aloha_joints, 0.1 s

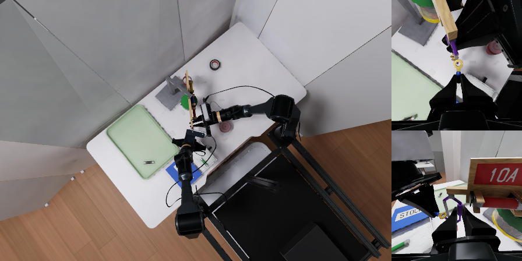R joints 33 110 -46 -36 -49 15, 332 36 160, 44 86 -26, 89 -46 0, 10. L joints -31 90 -50 -21 29 38, 282 84 140, 29 -40 -87, -80 -60 1, 9. Camera 179 144 1284, 10 -9 -99, -65 -76 0
[-0.542, 1.566, -0.871, -0.368, 0.498, 0.656, 0.09, 0.570, 1.919, -0.795, -0.625, -0.853, 0.263, 0.10]

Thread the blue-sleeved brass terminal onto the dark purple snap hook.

[-0.538, 1.579, -0.848, -0.408, 0.440, 0.689, 0.00, 0.570, 1.919, -0.795, -0.625, -0.853, 0.263, 0.00]
